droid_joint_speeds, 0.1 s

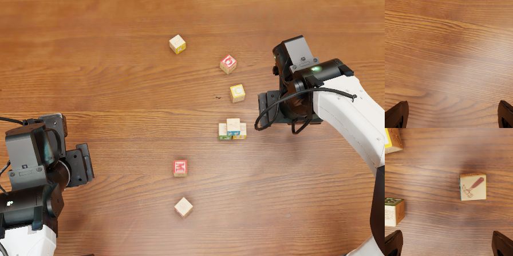R joints 17 101 70 -50 0 15, 341 -145 90, 18 6 -98, 5 -100 -5, 72. L joints 11 50 38 -44 0 0, 236 292 153, 55 9 -83, 17 -99 0, 72. Camera 12 33 907, 35 2 -94, -1 -100 -2

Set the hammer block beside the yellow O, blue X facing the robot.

[-0.09, -0.01, -0.08, 0.16, -0.01, -0.20, 0.27, 0.00, 0.00, 0.00, 0.00, 0.00, 0.00, 0.27]
